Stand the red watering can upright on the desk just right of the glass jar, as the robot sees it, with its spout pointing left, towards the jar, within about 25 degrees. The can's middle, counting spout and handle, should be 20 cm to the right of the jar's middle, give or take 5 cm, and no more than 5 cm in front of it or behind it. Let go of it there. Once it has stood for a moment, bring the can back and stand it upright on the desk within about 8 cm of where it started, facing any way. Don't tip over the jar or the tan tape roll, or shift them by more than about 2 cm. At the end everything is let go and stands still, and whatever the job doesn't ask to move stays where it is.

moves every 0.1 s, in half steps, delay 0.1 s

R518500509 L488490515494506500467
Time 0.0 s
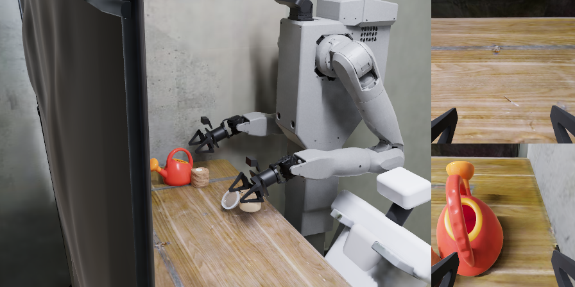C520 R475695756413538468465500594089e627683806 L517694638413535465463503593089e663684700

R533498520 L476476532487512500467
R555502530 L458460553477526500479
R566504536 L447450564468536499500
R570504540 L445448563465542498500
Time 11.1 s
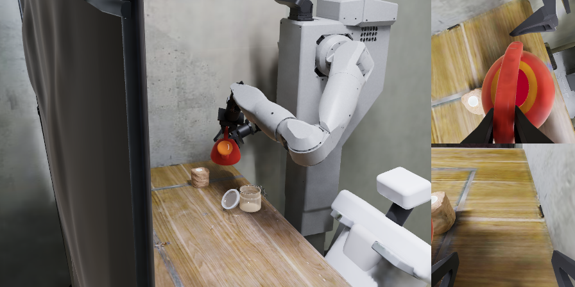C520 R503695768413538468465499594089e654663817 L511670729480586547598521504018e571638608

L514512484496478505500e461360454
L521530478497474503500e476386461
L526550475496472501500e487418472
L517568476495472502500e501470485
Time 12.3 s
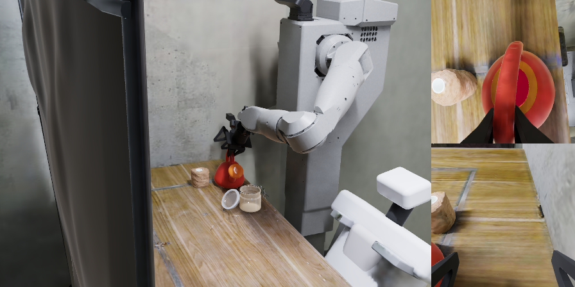C520 R503695768413538468465499594089e654663817 L515692726468586540594524523018e570630603

hold
hold
hold
L498498499499500502538
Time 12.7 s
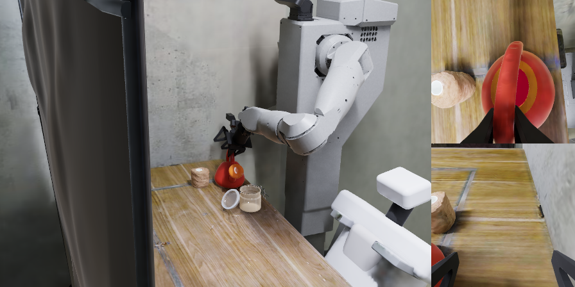C520 R503695768413538468465499594089e654663817 L516692726468586540594524523018e571631604

L501498498500500500538
L507484492500500500528
L510468484500500500508
L516450474
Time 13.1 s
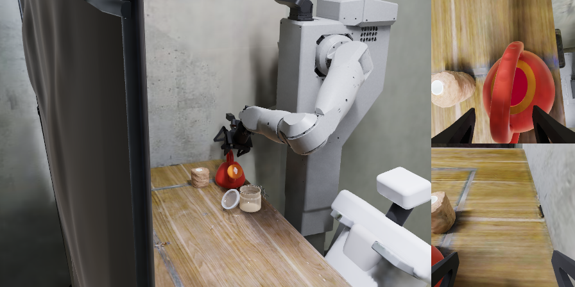C520 R503695768413538468465499594089e654663817 L517690726469586540594524523055e572629602

L519438466e528470470
L517444470e525466473
L515458476
L507478486
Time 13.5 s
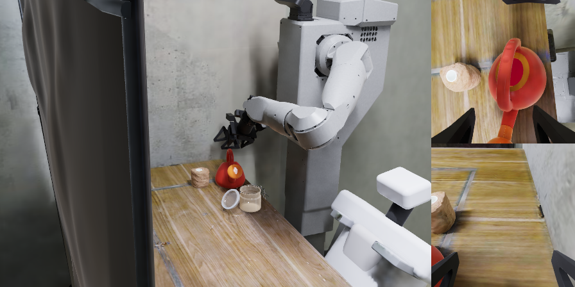C520 R503695768413538468465499594089e654663817 L520678721468586541594524523055e576625598

L503494492
L503502497
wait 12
L494518511500504500500
L487538523497510501500
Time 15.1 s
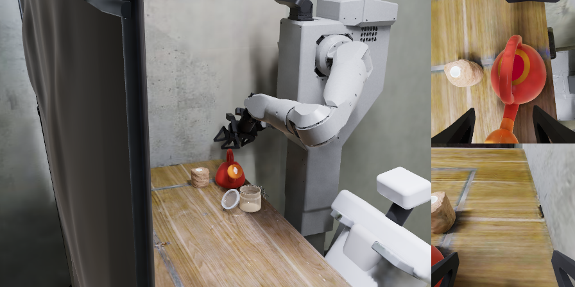C520 R503695768413538468465499594089e654663817 L520678720468586540594524523055e575623598

L481556536499514502500
L478560543501516503500
L477548534501510503500
L482536525e490544526
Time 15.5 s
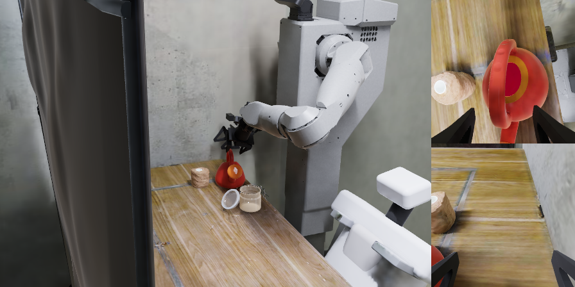C520 R503695768413538468465499594089e654663817 L517691725472587542596524515055e571626601

L490516516500500500460e503538516
L502510511501500498460
L509508505501502498460
L497498503501502503478
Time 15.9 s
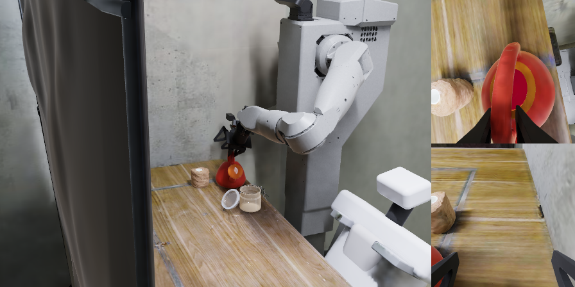C520 R503695768413538468465499594089e654663817 L517693728472586542596524515018e570631604

L497498503499500502482
L497498503499500502483
L497498503502500501483
hold
hold
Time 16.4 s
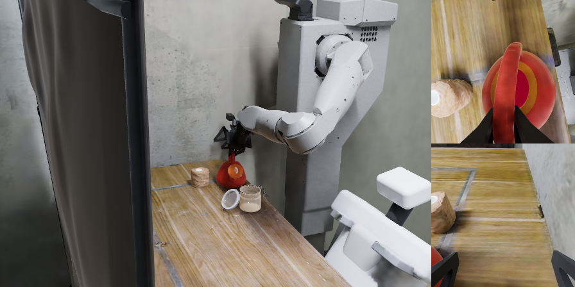C520 R503695768413538468465499594089e654663817 L516693728472586542596524515018e570630604

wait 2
L500480500500500500505
L500460500
L498434499
L494414498
L492426497499502502500e492474493
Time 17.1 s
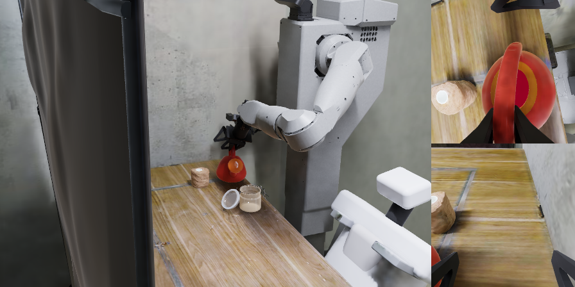C520 R503695768413538468465499594089e654663817 L516682728473586543596523514018e569627603

L491442497e487470495
L495472496
L497490497
hold
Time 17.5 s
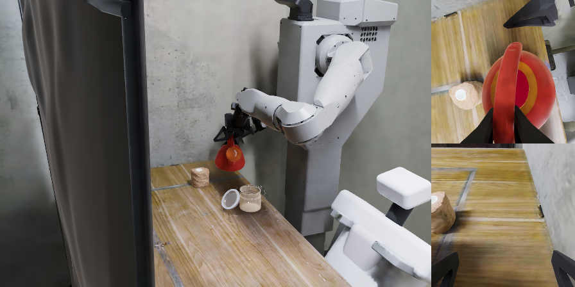C520 R503695768413538468465499594089e654663817 L515674728472586543596524513018e567623602

hold
hold
L492484499498504499500
L485468501500506500500
L453450502499510502500
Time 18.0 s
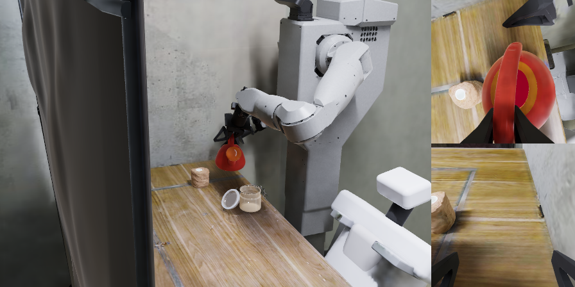C520 R503695768413538468465499594089e654663817 L516674728476587543597521511018e565620603

L421440506501514504500
L393456508500520506500
L380474510500522506500
L383490511499522504500
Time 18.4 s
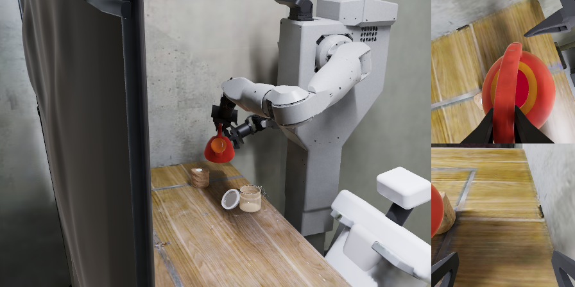C520 R503695768413538468465499594089e654663817 L497665729479586547597524499018e556611606

L392494512499522502500e448494545
L398496512499522502500e453514547
L405502515502522501500
L410504514500520500500
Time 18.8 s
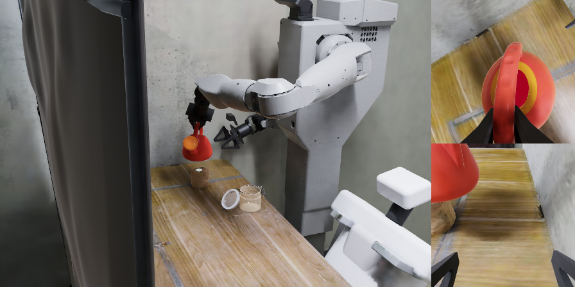C520 R503695768413538468465499594089e654663817 L478665730487586550596524484018e546608614

L410498514500520500500e454518556
L410506514499520502500e459532560
L411518517503516503500
L440564514501516498500
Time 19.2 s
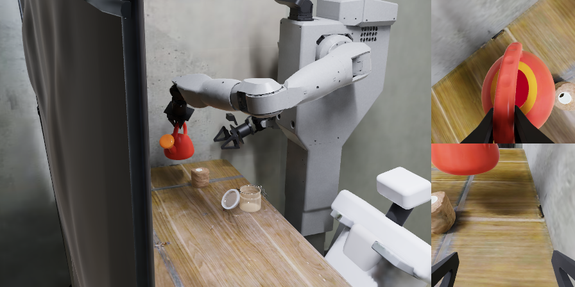C520 R503695768413538468465499594089e654663817 L459665731491586551592526472018e538611624

L455584512499516497500
L476588508499512497500e492568546
L492584510501508498500e504576536
L504576512503504497500
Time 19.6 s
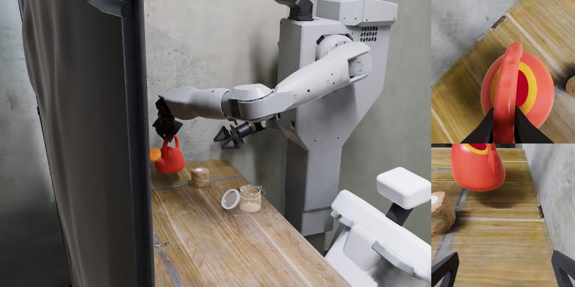C520 R503695768413538468465499594089e654663817 L452681732496586550589526463018e535619633

L507568505
L505546504
L496522505e509534512
L494504506e507524509
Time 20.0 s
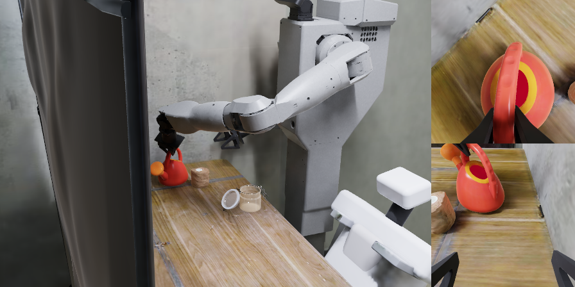C520 R503695768413538468465499594089e654663817 L454692732499587550590523463018e537627635

L497502508
L507508505
L502500505
L502498505
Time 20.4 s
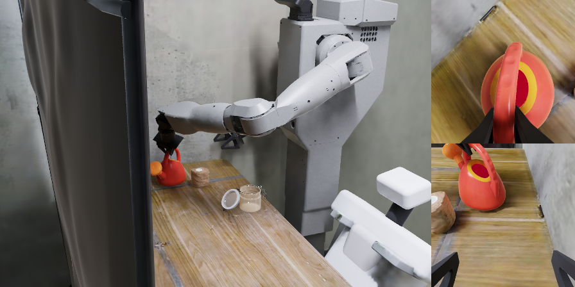C520 R503695768413538468465499594089e654663817 L453693732498587550590524463018e537629636

L502498505
L501500504
hold
hold
hold
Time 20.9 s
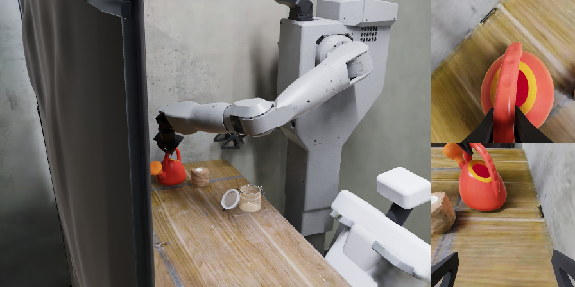C520 R503695768413538468465499594089e654663817 L453692733498586550590524463018e537629636

hold
hold
L501498498500500500538
L501498498500500500538
L500480487500500500528
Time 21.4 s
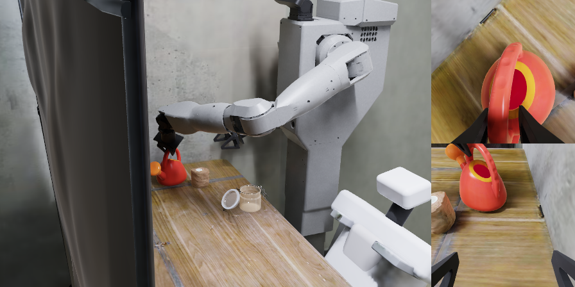C520 R503695768413538468465499594089e654663817 L453692733498586551590524463048e537628636

L500462477500500500508
L500438460
L494418445e516474457
L493426449e516478461
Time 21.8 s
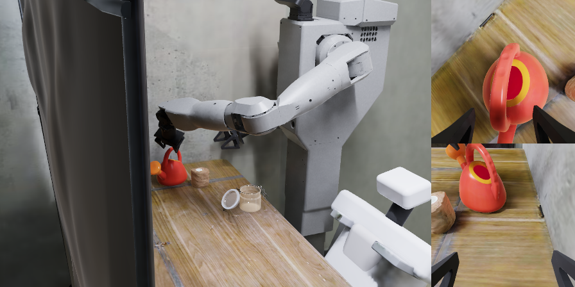C520 R503695768413538468465499594089e654663817 L455682728500586552589523462055e538626632

L496446458
L504482476
L505498491
L503504497
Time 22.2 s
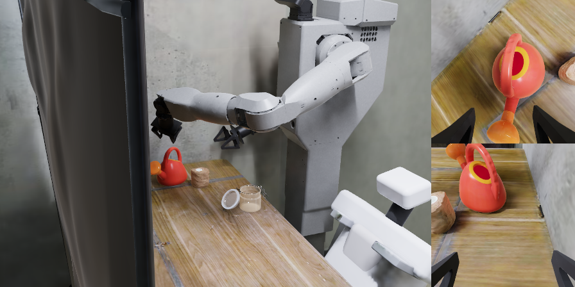C520 R503695768413538468465499594089e654663817 L453674723497586551589525463055e540622628

L503504499
L503502499
L503502499
hold
hold
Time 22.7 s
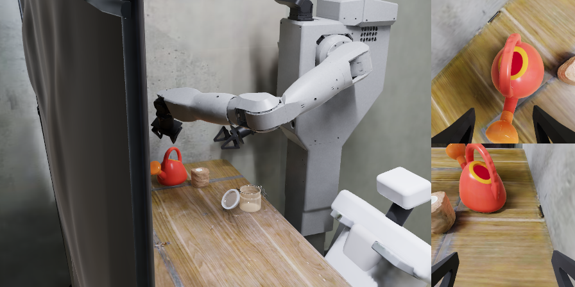C520 R503695768413538468465499594089e654663817 L453674723497586551589525463055e540622628

hold
hold
hold
hold
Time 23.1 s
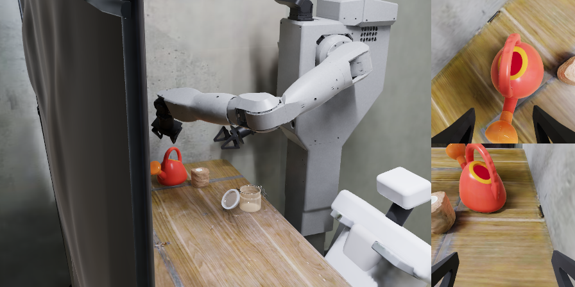C520 R503695768413538468465499594089e654663817 L453674723497586551590525463055e540622628

hold
hold
hold
hold
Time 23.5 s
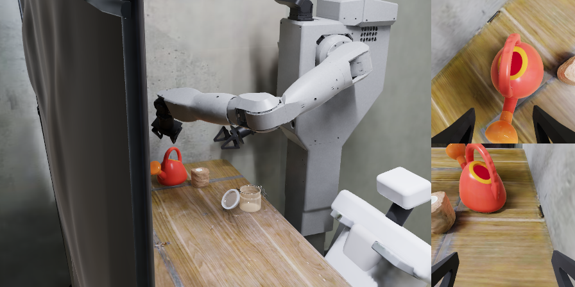C520 R503695768413538468465499594089e654663817 L453674723497586551590525463055e540622628

hold
hold
hold
hold
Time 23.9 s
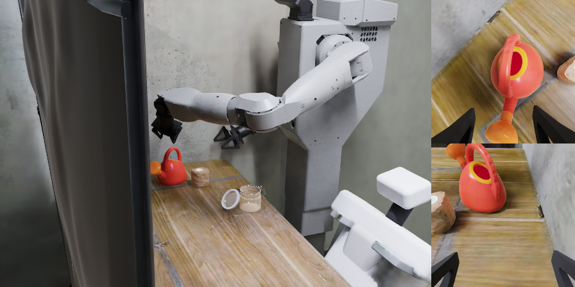C520 R503695768413538468465499594089e654663817 L453674723497586551590525463055e540622628

done
